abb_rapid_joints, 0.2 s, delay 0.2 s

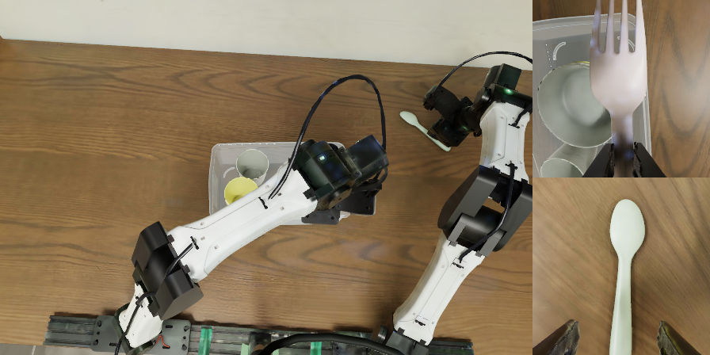R joints -21 139 125 -58 -16 -72, 525 -407 72, 35 15 -92, 76 -62 19, 48. L joints -55 117 118 -78 -6 37, 268 -94 192, 20 -10 -97, -98 0 -21, 14. Camera 23 6 907, 37 1 -93, 6 -100 2
T_ROB_R: MoveAbsJ [-20.9,139.5,125.1,-58.3,-15.6,-72.3], vmax, fine, tool0;
T_ROB_R: g_MoveTo 48.1;
T_ROB_L: MoveAbsJ [-55.4,117.0,118.1,-78.4,-5.9,37.2], vmax, fine, tool0;
T_ROB_L: g_MoveTo 13.6;

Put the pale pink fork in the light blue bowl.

T_ROB_R: g_MoveTo 48.3;
T_ROB_L: MoveAbsJ [-41.1,119.2,113.8,-59.2,11.3,47.7], vmax, fine, tool0;
T_ROB_L: g_MoveTo 0.0;
